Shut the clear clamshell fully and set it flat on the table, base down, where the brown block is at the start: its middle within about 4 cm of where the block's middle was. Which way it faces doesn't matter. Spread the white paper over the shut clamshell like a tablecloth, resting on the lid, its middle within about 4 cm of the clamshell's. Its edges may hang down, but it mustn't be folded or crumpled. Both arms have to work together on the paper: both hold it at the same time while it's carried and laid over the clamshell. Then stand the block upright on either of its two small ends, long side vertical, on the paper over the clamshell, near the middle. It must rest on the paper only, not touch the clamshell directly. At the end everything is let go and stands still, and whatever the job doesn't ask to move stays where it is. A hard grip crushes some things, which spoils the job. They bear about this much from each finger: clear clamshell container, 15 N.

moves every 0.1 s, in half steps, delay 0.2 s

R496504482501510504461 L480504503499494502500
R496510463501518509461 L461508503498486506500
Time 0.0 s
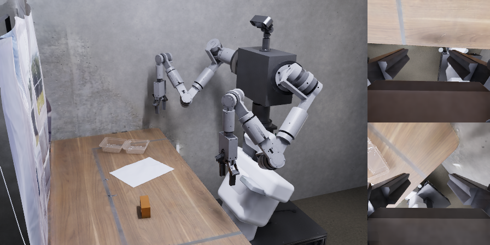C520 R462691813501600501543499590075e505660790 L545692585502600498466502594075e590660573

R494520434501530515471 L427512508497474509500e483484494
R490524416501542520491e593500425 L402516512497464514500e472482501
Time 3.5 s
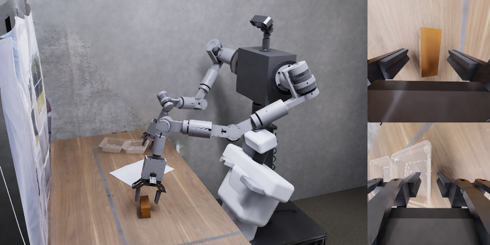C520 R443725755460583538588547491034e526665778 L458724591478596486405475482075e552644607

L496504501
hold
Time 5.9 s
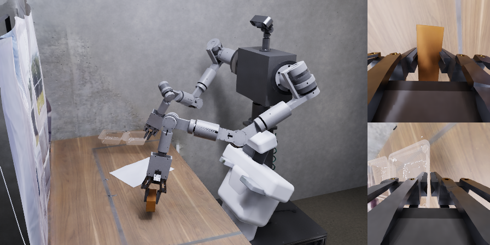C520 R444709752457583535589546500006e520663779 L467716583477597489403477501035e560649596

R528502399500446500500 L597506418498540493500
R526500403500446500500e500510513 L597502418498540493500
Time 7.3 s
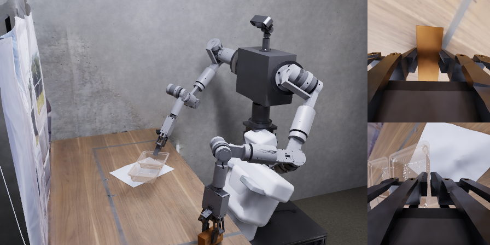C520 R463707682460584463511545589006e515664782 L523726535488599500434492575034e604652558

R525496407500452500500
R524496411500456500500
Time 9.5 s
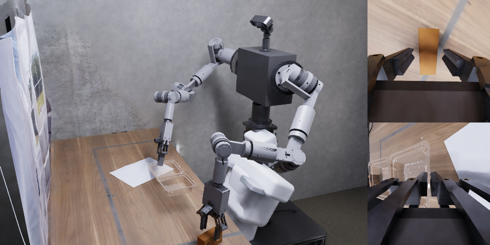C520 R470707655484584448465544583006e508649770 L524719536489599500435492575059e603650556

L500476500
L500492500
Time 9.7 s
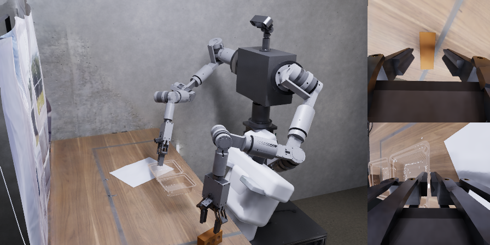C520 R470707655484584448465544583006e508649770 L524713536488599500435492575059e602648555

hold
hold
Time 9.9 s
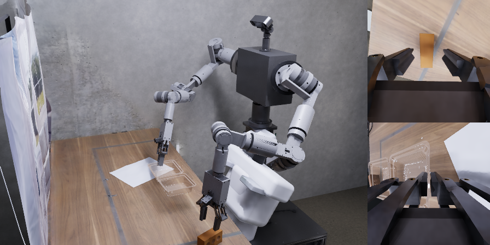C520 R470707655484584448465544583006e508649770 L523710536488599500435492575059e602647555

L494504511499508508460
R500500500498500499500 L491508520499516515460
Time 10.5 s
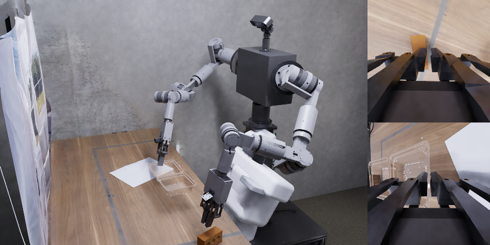C520 R470707655484584447465545582006e508649771 L520711540473596501448485584008e612652555

L480524555497540539500
L480522555498538540500
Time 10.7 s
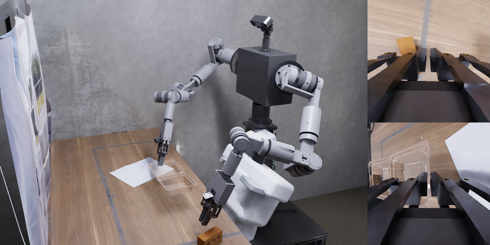C520 R470707654485583447466546582006e508649771 L517714546460592504465481591007e622656557

L481522553498538540500
L481522553498540540500
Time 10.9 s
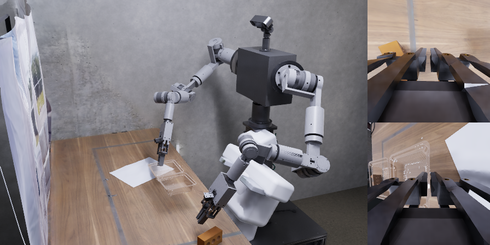C520 R470707655485583447466546582006e509650771 L515716552448585510483478596008e630660561

L481522553498538540500
L478520554498538540500
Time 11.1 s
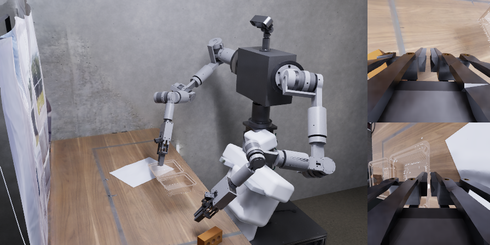C520 R470707655485583446466547582006e509650771 L512717558438576518503479598008e637663564

L478520556499538538500
L476518555499538538500
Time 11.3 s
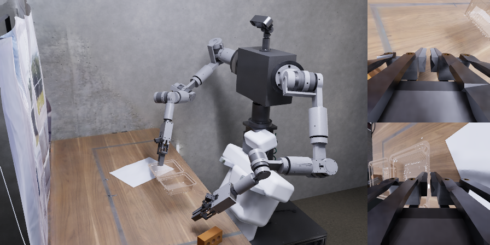C520 R470707655485583446466547582006e509650771 L510720564431567528522483596008e640666568

L473516565501538539500
L468514571501538539500
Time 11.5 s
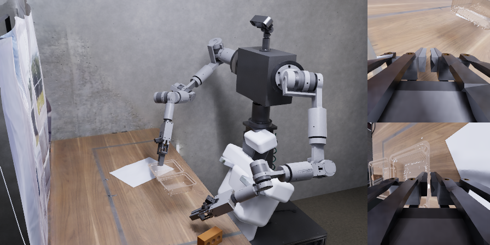C520 R470707655485583446466547581006e509650772 L508723569427557538538489592008e639669571

L461506584501524526500
L455500594502512513500
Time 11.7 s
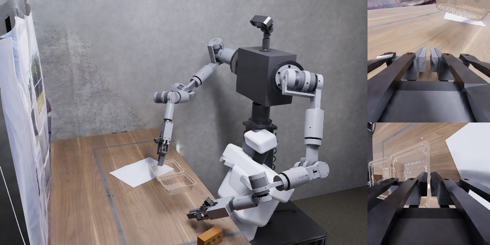C520 R470707655485583446466547581006e509650772 L505725576426547548553496585008e633672574

L462496595500506506500
R500502500 L465486585
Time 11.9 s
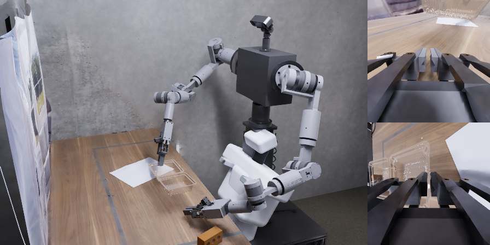C520 R470707655485583446466547581006e509650772 L501726585426541554559500581008e628674578

R500510500 L481458546
R500518500e513508498 L497434509499500497500
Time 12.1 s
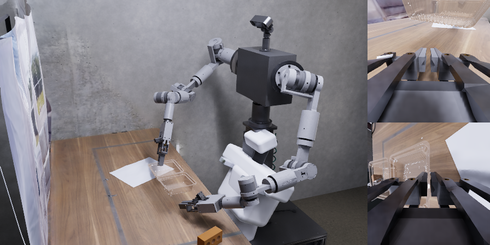C520 R470707655485583446466547581006e509650772 L497724595426539555560501580008e627677582

R500536500e518510498 L501422496496498494500
R502552501 L500420500492496493500
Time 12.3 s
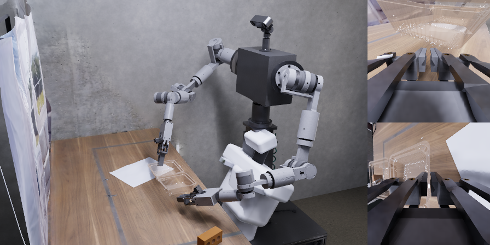C520 R470707654485583446466547581006e509651772 L495719600427539556560500580008e627677583

R500554500 L490430522490486488500
R501552498502500501500 L483438543485478482500
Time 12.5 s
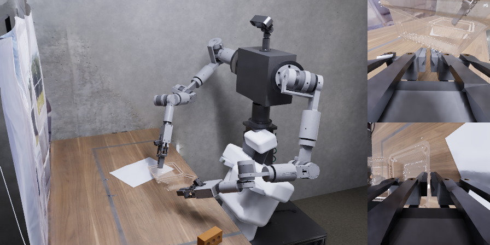C520 R470712654485582445466548581006e511652772 L495710599427542554559499581008e629676580

R502544501 L477454553483470477500
R502536501 L473462563484464475500
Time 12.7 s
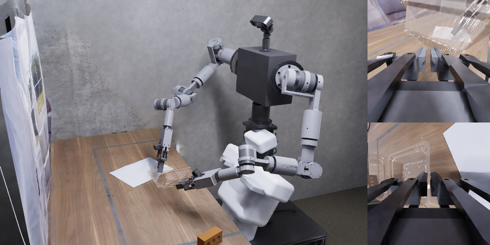C520 R469717654485583446466547581006e512653772 L494703601426549547553498585008e630675579

R500528500 L470470566484460473500
R500522500 L469476568485456471500
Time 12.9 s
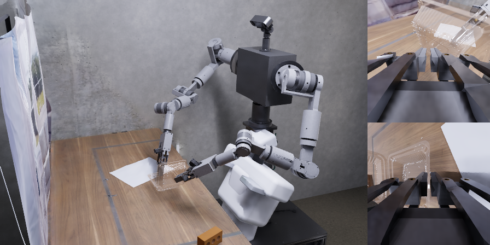C520 R469722655485583446466547582006e512653772 L492699608427559534541497591008e625676582

R503514499 L470486566489456471500
R503510499 L469486561493454472500
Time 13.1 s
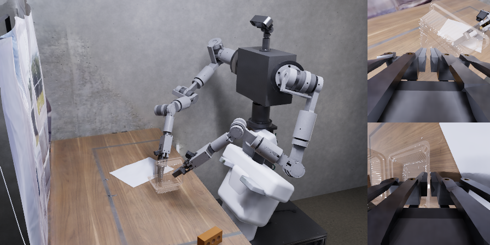C520 R469725655485583446466546582006e513653772 L489697615430568520525498597008e613678590

R500506500 L475494553497458473500
L476494549500460477500
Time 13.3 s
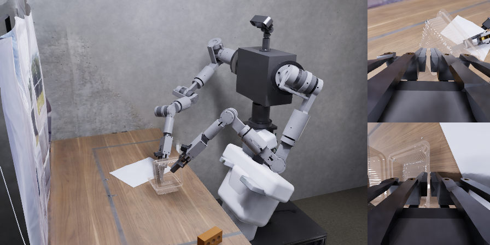C520 R469726655485583446466547582006e513653771 L486696621436576505507499600008e597678601

L483498534502470484500
L487496523500480487500
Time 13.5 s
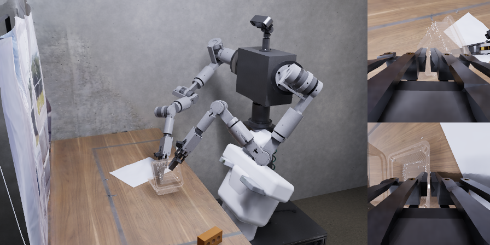C520 R469726655485583446466547582006e513653771 L484696626444582495491500600008e585675611

L495498513500490494500
L497496503e492494493
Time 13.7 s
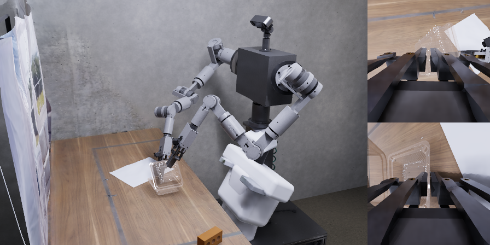C520 R469726655485583446466547582006e513653771 L482695630449586490481500598008e577672618

Le498498487
hold
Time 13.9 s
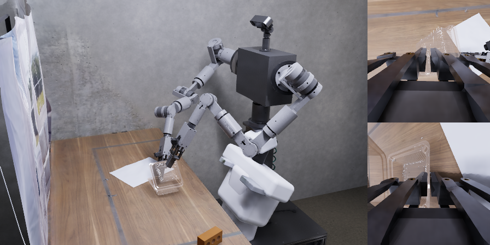C520 R469726655485583446466547582006e513653771 L482695631451586488478501597008e575670620

hold
hold
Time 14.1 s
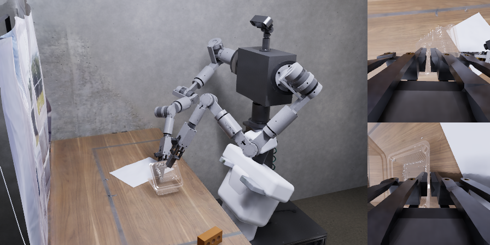C520 R469726655485583446466547582006e513653771 L482695631451586488478501598008e575670619

R500500500502500501521
R500500500502500501521
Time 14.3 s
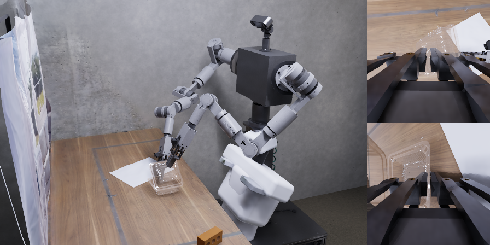C520 R469727655485583446466547582006e513653771 L482695631451586488478501597008e575670619

R501498498500500500516
hold
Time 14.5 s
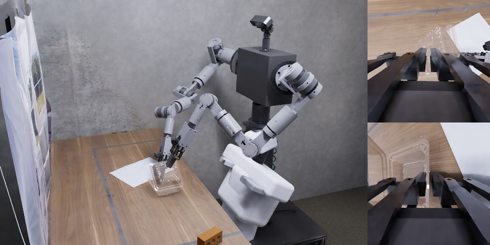C520 R470727655485583447466546582017e513653771 L482695631451586488478501597008e575670619

hold
hold
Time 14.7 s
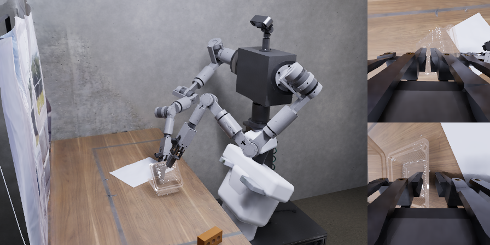C520 R470727655485583447466546582025e513653771 L482695631451586488478501597008e575670619

hold
R503484510 L499502504501492496500
R505470521 L498502506503484492500
R503452539501498503500 L494502511505476487500
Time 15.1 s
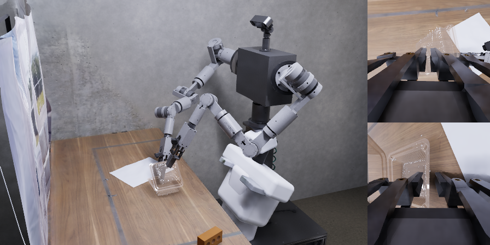C520 R471727655485583447466546582026e513654772 L482696631452587488476500597008e574670619

R501442558502496505500 L493502514506470483500e446458521
R479454582508492513500 L493498514505476487500e455460507
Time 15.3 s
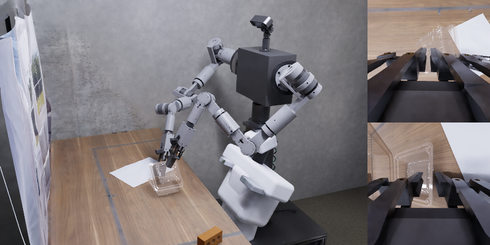C520 R471721657485583446465546581026e513656774 L482696631456589486469500595008e571668622

R461474603512488521500 L495498509503484492500
R451486612513488524500 L491504512502484494500
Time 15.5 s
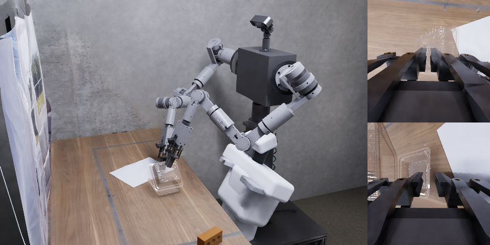C520 R471715664484583447462544581026e511659779 L481696633463591484459499591008e566664624

R452494610513488524500 L491510518503484492500
R451502614515486524500e493534572 L487518529505478491500e470468513
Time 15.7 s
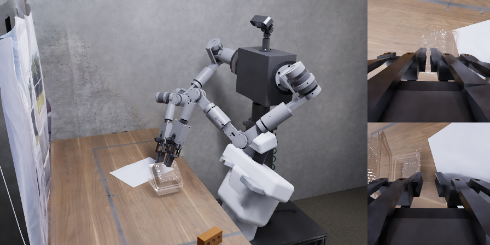C520 R467713674479584450455537581026e509663786 L480697633466592482453500588008e563661625

R452510615515486522500e500534572 L482524538508472490500e463460514
R453514613513488522500 L483526536508474490500
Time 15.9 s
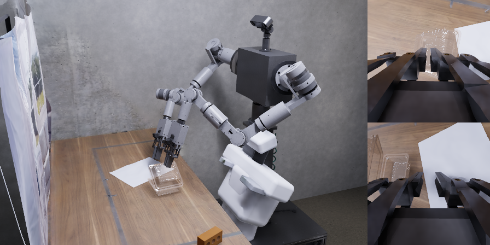C520 R461712686474584453447528580026e507666794 L480698636471594481446500584008e561659628

R452510610513488524500 L486526533508478490500
R456512603513488522500 L487526529507484492500
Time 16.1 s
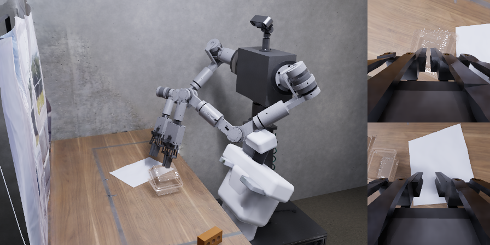C520 R457713698469584456441519578026e506669802 L478701640476595481438500578008e558655630

R461510590510490519500 L489522524506488496500e483478500
R471508568508492513500e505514557 L491522520504490495500e483478494
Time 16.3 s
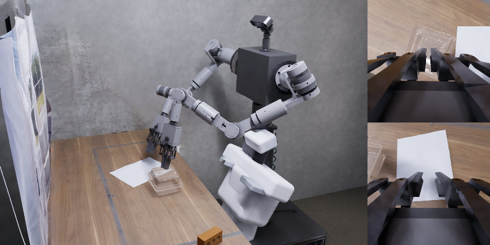C520 R451714709463583458436510576026e505671812 L477704642481596482431500573008e555652632

R481506546505494508500e509510535 L491522518504492495500
R492504523 L495512509503494499500
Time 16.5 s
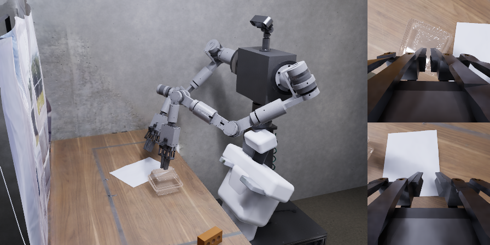C520 R447715719460582460433503574026e504673819 L476707646484597484428500570008e554649633

R497502508
L504490506504494501500
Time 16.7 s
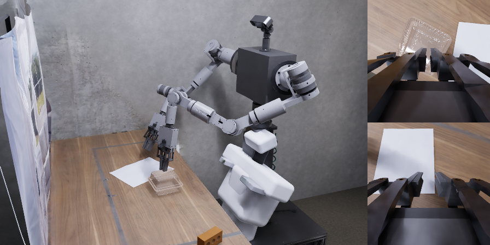C520 R446716722458582461431500572026e505674822 L475709646486598484426501567008e552648633

L507478511508488503500
L524494539512480507500e514520490
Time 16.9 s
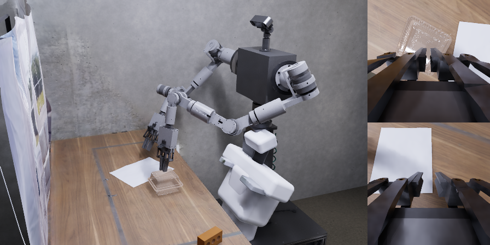C520 R446716723458582461431499572026e505674823 L475709646486598484425500566008e552648633

L541512564516472510500e531540496
L550524569516472508500
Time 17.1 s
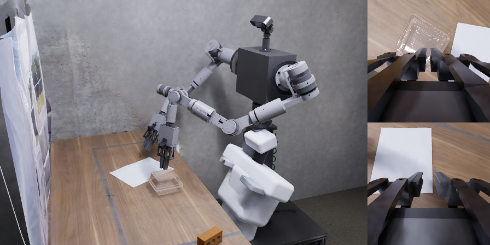C520 R446716723458582461431499572026e505674823 L476707649484598487421495561008e553649633

L548520568516472508500
L536516553513480505500
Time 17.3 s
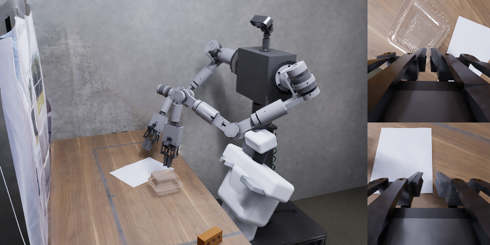C520 R446716723458582461431499572026e505674823 L480708656482598491415489552008e557653633

L525512537509488503500e515516486
L513506517504494501500e502504477
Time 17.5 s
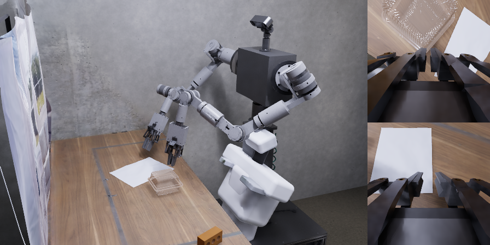C520 R446716723458582461431499572026e505674823 L485710663480598495411484543008e561658636

L504504501
hold
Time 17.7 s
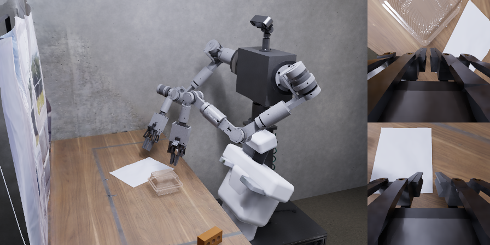C520 R446716723458582461431499572026e505674823 L487711667479598497410482538008e562659635

hold
hold
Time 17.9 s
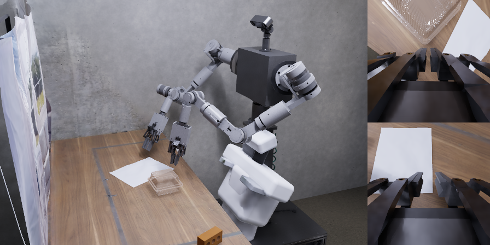C520 R446716723458582461431499572026e505674823 L487711667479598498409482538008e562659634

L500520500500500500540
L500542500500500500540
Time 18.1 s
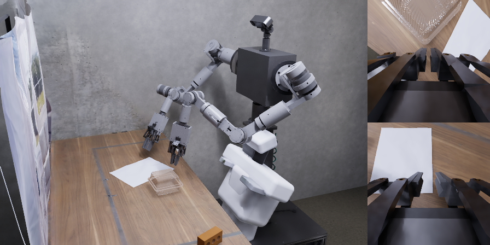C520 R446716723458582461431499572026e505674823 L487711667479598497409482538008e562659634

L500572500500500500540
L499590502500500500537e516516472
